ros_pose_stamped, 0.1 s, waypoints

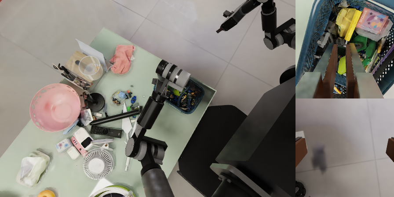R 407 -479 158, 28 1 -96, -2 -100 -2, 74. L 422 7 164, -4 -13 -99, 47 -88 9, 7. Camera 268 311 1146, 18 -20 -96, -76 -66 0
right_pose: {position: {x: 0.4070, y: -0.4785, z: 0.1582}, orientation: {x: -0.990, y: 0.012, z: -0.141, w: 0.007}}
right_gripper: {position: 0.0740}
left_pose: {position: {x: 0.4220, y: 0.0070, z: 0.1644}, orientation: {x: 0.968, y: 0.241, z: -0.035, w: 0.057}}
left_gripper: {position: 0.0072}

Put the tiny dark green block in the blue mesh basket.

left_pose: {position: {x: 0.4159, y: -0.0434, z: 0.1532}, orientation: {x: 0.986, y: 0.157, z: -0.029, w: 0.058}}
left_gripper: {position: 0.0019}
